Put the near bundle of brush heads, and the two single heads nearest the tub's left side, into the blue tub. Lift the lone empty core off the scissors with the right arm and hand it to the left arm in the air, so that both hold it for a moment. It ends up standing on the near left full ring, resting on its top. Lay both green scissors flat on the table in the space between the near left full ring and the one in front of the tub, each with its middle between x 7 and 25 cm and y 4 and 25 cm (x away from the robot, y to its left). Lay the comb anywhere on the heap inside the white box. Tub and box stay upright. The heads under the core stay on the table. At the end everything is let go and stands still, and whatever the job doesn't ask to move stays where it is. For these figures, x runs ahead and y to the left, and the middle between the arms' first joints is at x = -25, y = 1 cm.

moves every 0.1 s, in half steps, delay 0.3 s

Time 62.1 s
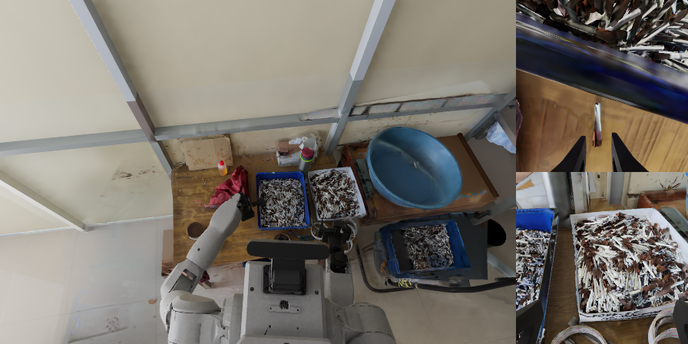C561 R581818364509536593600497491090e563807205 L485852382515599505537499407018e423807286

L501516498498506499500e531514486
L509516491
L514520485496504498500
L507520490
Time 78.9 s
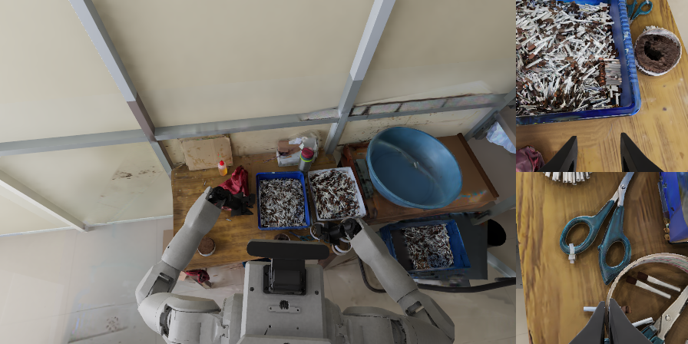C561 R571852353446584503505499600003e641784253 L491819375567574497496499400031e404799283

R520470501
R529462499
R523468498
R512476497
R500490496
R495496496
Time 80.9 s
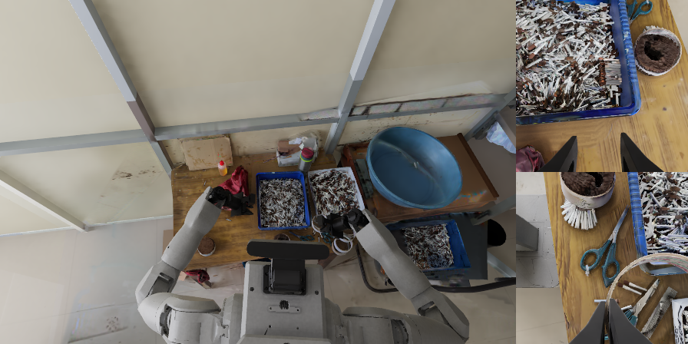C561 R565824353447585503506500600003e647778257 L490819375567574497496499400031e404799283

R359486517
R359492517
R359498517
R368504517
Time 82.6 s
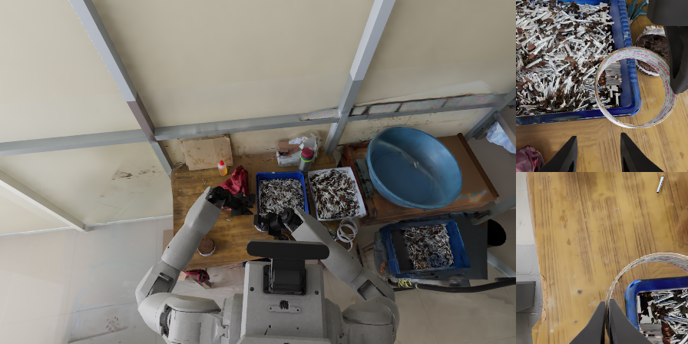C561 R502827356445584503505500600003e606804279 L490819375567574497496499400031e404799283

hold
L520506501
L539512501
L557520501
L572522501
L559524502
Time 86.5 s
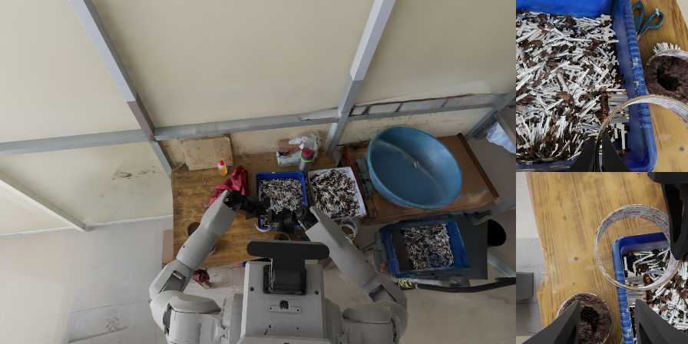C561 R519819356448585508513499599037e615801273 L506828375567574497496500400005e413803285

R645560443483566476500e344572312 L373516455
R652582442480574473500e316568314 L376518440
R657600446479582470500e289558326 L378518435
R624630449480576473500e283548347 L377516437
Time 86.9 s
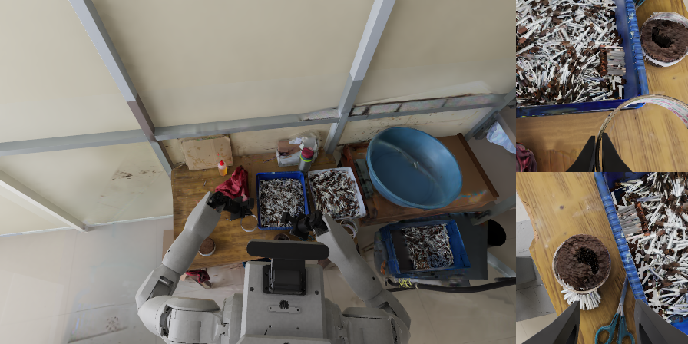C561 R536823354460590515531499595037e612805258 L486828374568573499497501400005e402799278

R595654450480568477500e281536369 L377516437
R571654454482554482500e295524395 L383520439
R551646458482540487500e312514417 L388524438
R533614463486528491500e334508438 L413540450
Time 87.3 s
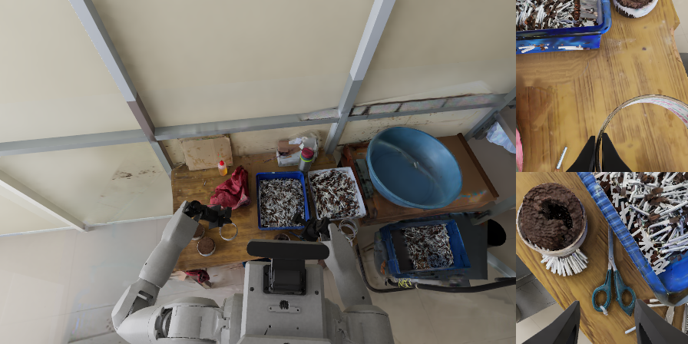C561 R550830352473594521554497584037e594812243 L462829364568573499497501400005e388791263

R517582468489518495500e360502459 L437554461
R503552475492510498500e388500475 L467558477
R494526484495506502500e419498488 L487550489
R488508492 L499528497
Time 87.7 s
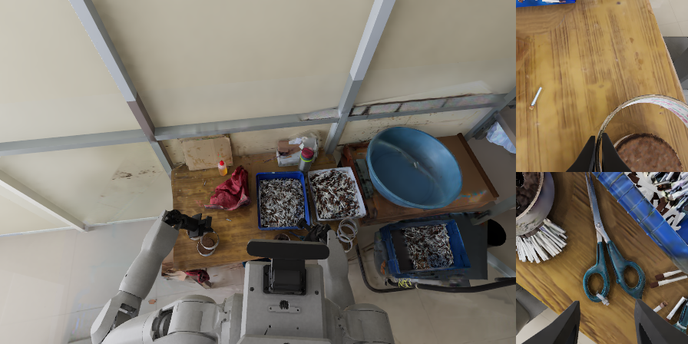C561 R558845349483596520568497574037e574815233 L443834355567574498496501400005e379783252

R495500497 L504508502
L503498504
L500496504
L500498504
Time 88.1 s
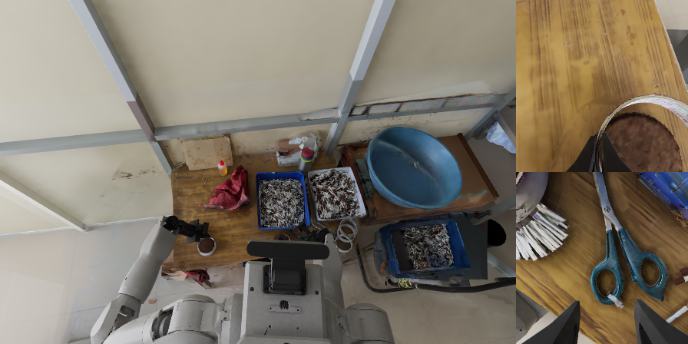C561 R557851346483597517571500571037e560815230 L440842352567574496496499400005e379783250

L500498504
hold
hold
hold
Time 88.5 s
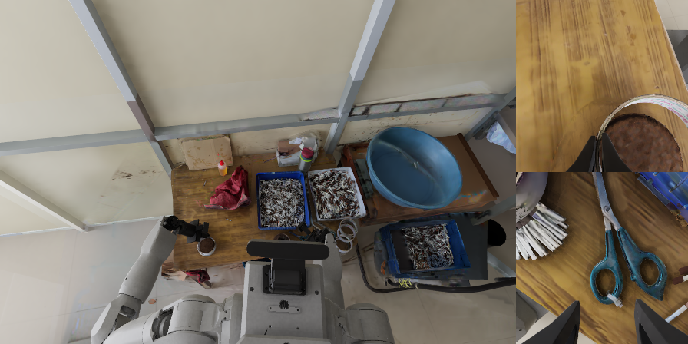C561 R558851346483597517571499571037e560815230 L440842352567574497496499400005e379783250

hold
L496504503
L493506505
L493506505
L489508504
L489510504
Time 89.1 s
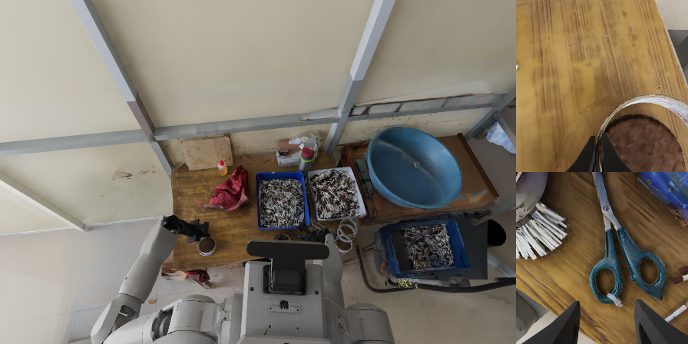C561 R558851346483597517570499571037e560815230 L440842353567574497496500400005e379784250

L491510505
L495512502
L498514499
L499514497
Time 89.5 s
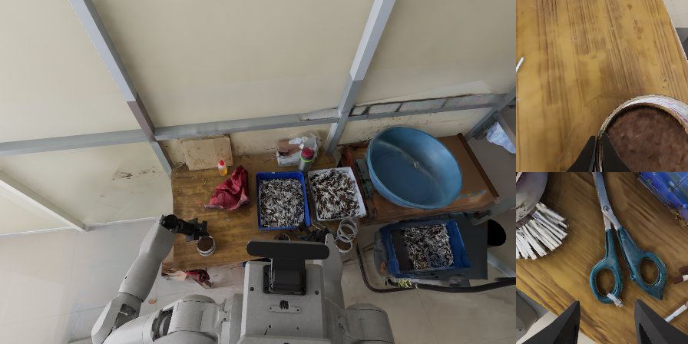C561 R558851346483597517570499571037e560815230 L437843355567574498496500400005e380784251

L501514498
L501514498
L501514498
L501516498
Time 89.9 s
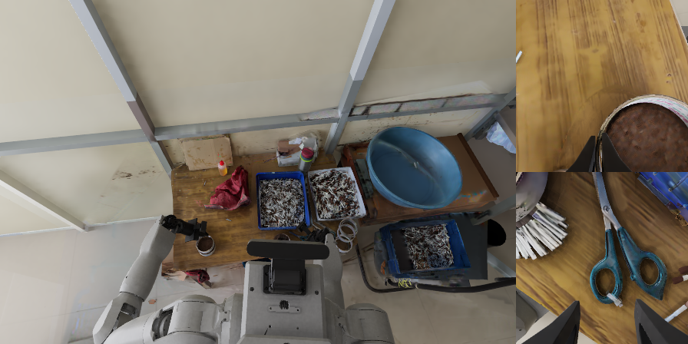C561 R558851346483597517570499571037e560815230 L437845355567574497496500400005e380785252

L501520498
L501524498
L501522498
L501520498
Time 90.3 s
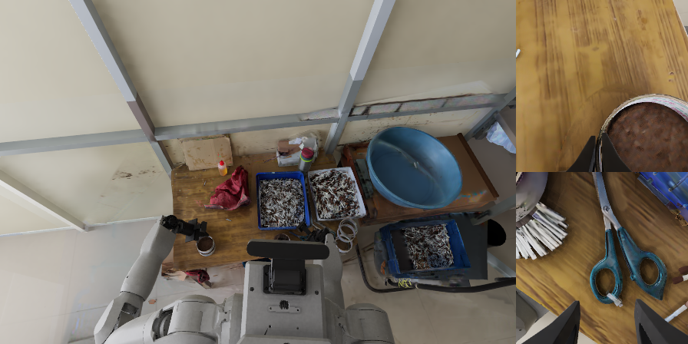C561 R558851346483597517570499571037e560815230 L437847355567574497496500400005e381785252

L500500500
L500500500500500500495
hold
hold
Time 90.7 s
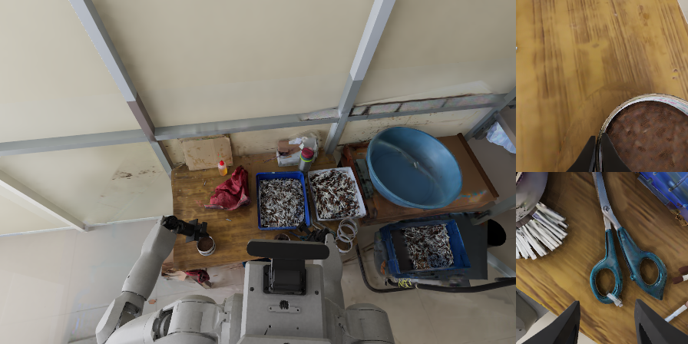C561 R558851346483597517570499571037e560815230 L437849355567574497495501400005e382786252

hold
L499504497500500500514
L501504498500500500512
L500502500500500500510
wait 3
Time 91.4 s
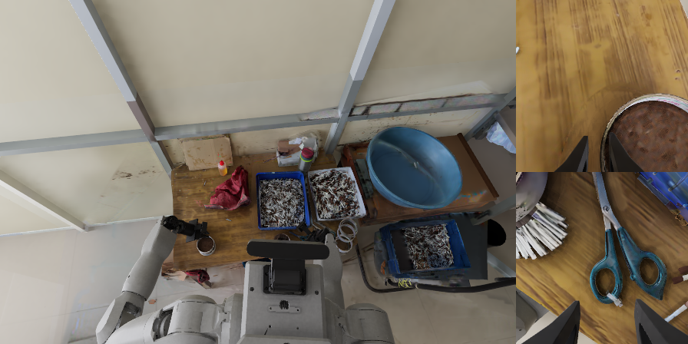C561 R558851346483597517570499571037e560815230 L437849356568574498496501400015e382786252

L498482499
L498464499
L485448499
L471440501
L442442505
L425444504
L433456501
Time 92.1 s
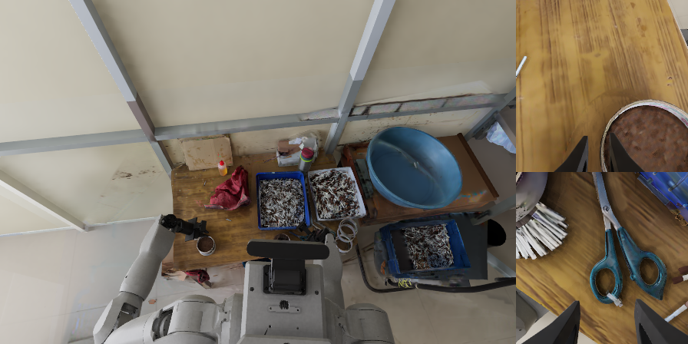C561 R558851346483597517570499571037e560815230 L436842356568573498496501400015e380784252

L449470500
L478488496
L495498493e491488500
L503502495e493490501
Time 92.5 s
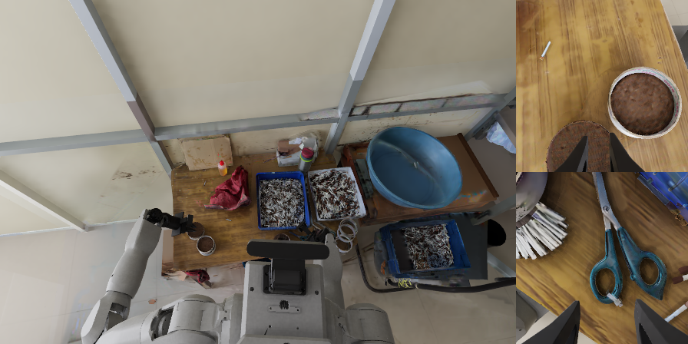C561 R558851346483597517570499571037e560815230 L423831358568574499496502400015e374777252

L502502496
hold
hold
hold
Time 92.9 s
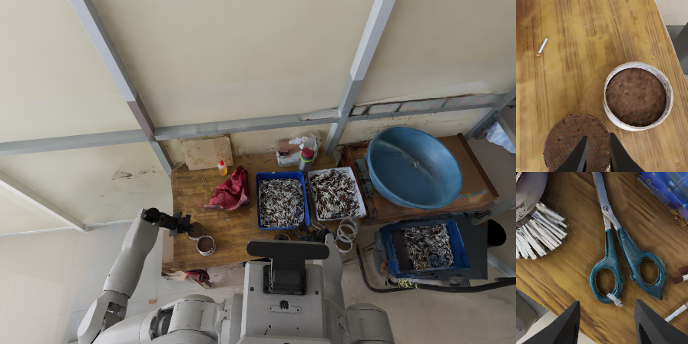C561 R558851346483597517570499571037e560815230 L422831357568573497495500400015e372775252

R497514501
R494526499
R492532498
R490532497e470498497
R493528497e471498495
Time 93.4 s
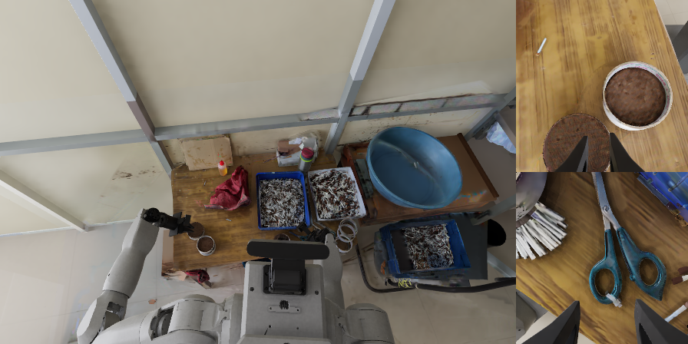C561 R558852347484597518570499571037e560815230 L422831357568574497495500400015e372775252

R493526497
R495516497
R496506498
R496502498500500500462
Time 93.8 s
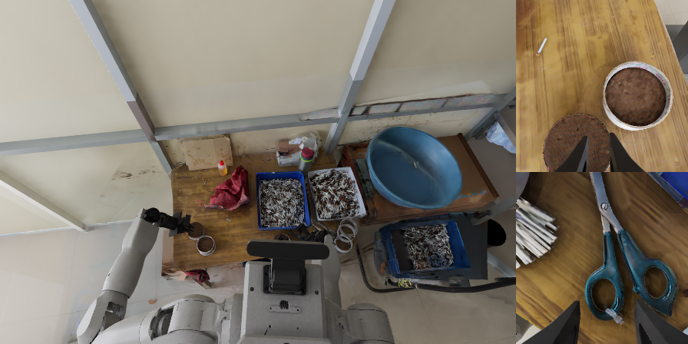C561 R558857347484597518570499571037e557815230 L422831357568574497495501400015e372775252

R498502499500500500462
R498502499500500500475
R498502499500500500475
R497500501500500500475
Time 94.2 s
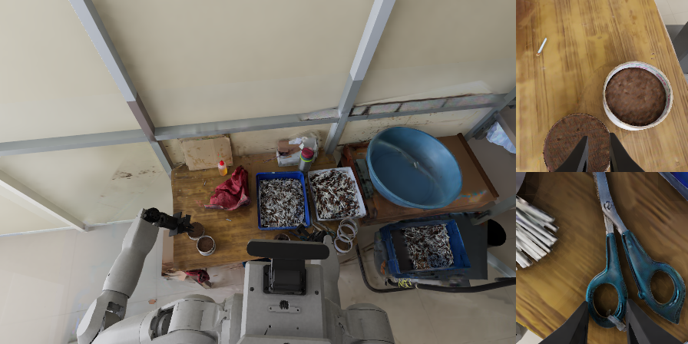C561 R557858347484597517570499571025e556814230 L422831357568574497495501400015e372775252

R498488499
R500478496500496500490
R509470482
R518470471500494500490
R521472470500494500490
R517474479501494498490
R505482494
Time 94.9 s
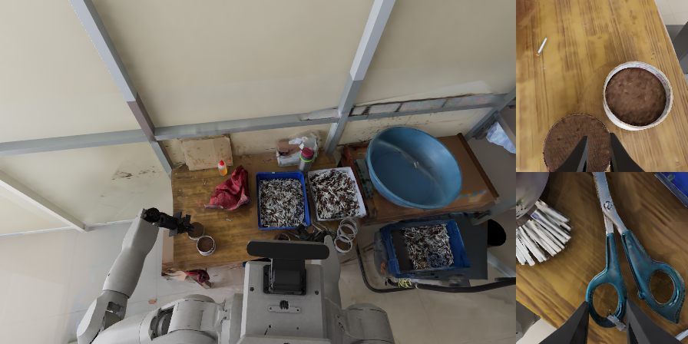C561 R557854345483597517569499573025e557814229 L422831357568574497495501400015e372775252

R503492499
hold
hold
hold
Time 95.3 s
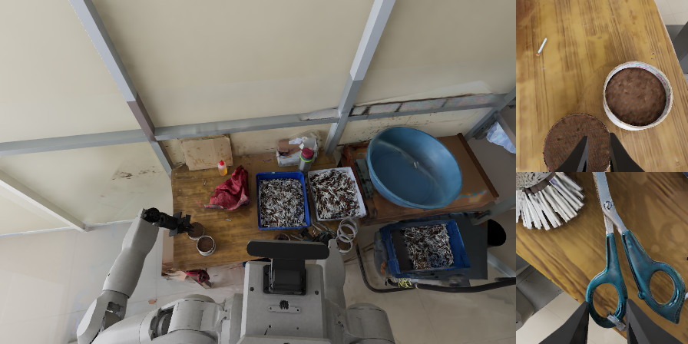C561 R560851341483597517567499574025e560814225 L422831357568574497495501400015e372775252

R499478502505500507490
R499456502513500515490
R494424504517500519490
R483410503514500518490
R451424514511490514490e522504510
R431444524510482511490e531506524
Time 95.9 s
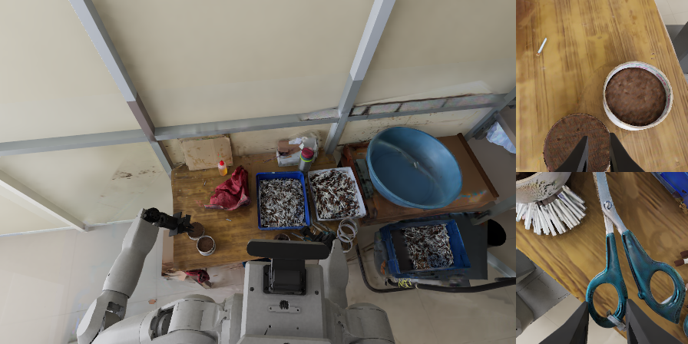C561 R560845342477595522566499575025e561814225 L422831357568574497495501400015e372775252

R401472535506474505490
R388488544503472499490
R366496549503468504490
R365494551504468506490e496512582
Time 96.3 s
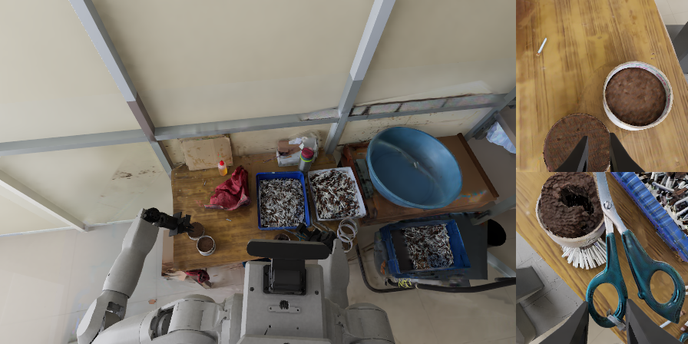C561 R548832344466590526559500581025e562814227 L422831357568574497495501400015e372775252

R372494554503470504490e498510592
R371496551502468501490
R376494556501470498490
R370494553500468496490e480496617
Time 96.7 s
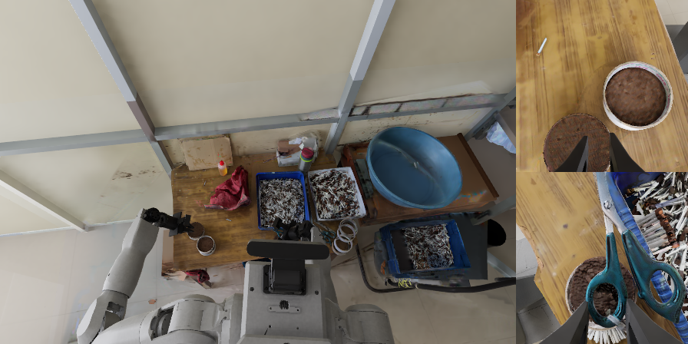C561 R522832351458589518540500592025e560816240 L422831357568574497495501400015e372775252

R378512546501468494490e489492610
R397534544500468491490e491488602
R429576541501470485490
R446598534501472483490
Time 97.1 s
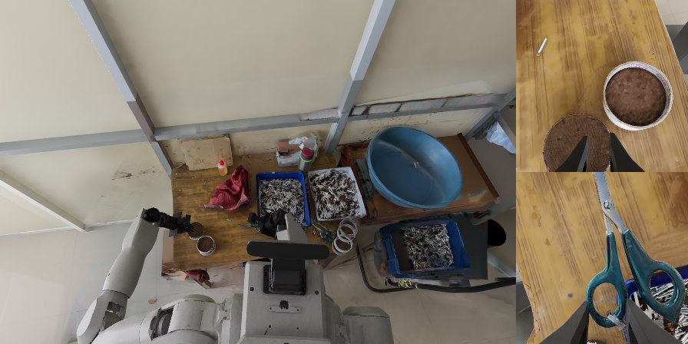C561 R496833359457590508518500598025e557816258 L422831357568574497495501400015e372775252

R458592518499480484490e503488555
R464574505498486486490e512490550
R489548510501494485490
R512534526504502482490
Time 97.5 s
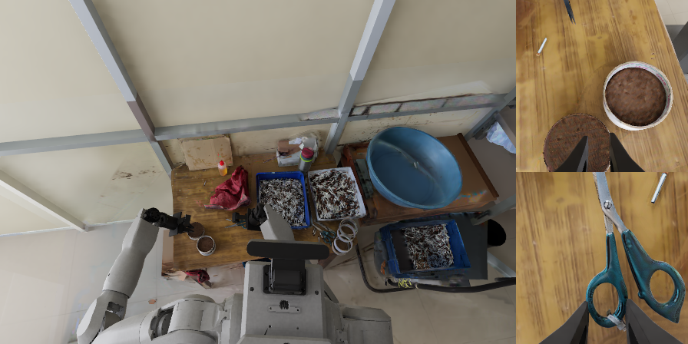C561 R482848366466594501498499600025e555814273 L422831357568574497495501400015e372775252

R507516512503502488490
R497504501e508498511
R499500502500502500514e508498506
R500502500498502499512
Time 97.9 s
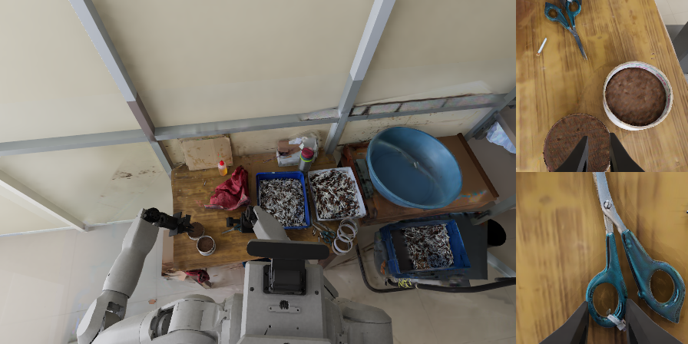C561 R480858367475597498493500600025e556813279 L422831357568574497495501400015e372775252

R505500504500502500511
R503500504
hold
hold
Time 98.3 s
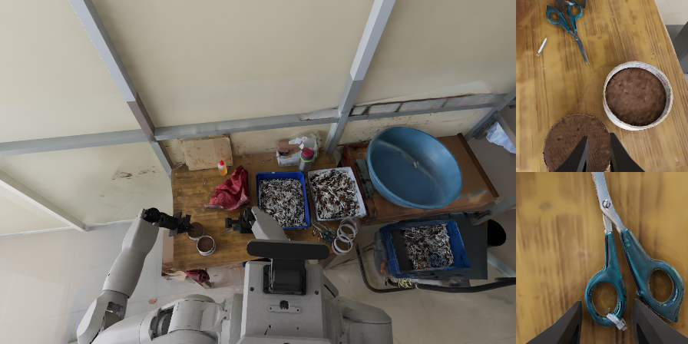C561 R479858366476597499493499600035e556812280 L422831357568574497495501400015e372775252

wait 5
R503480499
R504462500
R522430504502506505500
R539408507503512512500
R557400505501520516500e559504493
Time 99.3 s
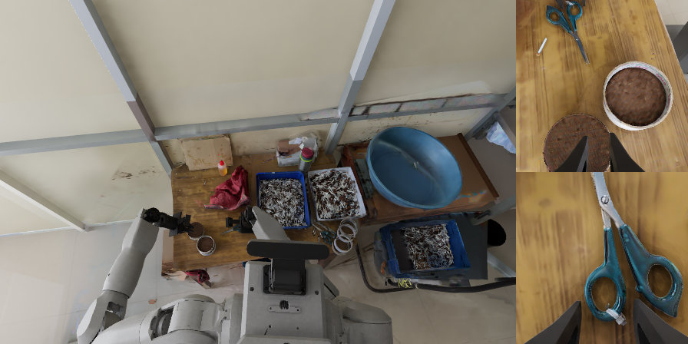C561 R479857366476597498494500600036e557812280 L422831357568574497495501400015e372775252

R570406502502524514500e563504488
R588436496500522513493
R600460495502522514493
R620490491501522507495
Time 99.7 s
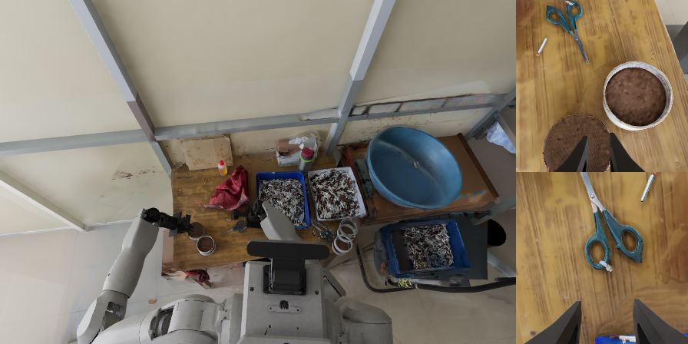C561 R487838368467594502504499600036e564813280 L422831357568574497495501400015e372775252

R630508487499522502500
R634510489498524499500
R634508493500526500500
R630504491498524495500
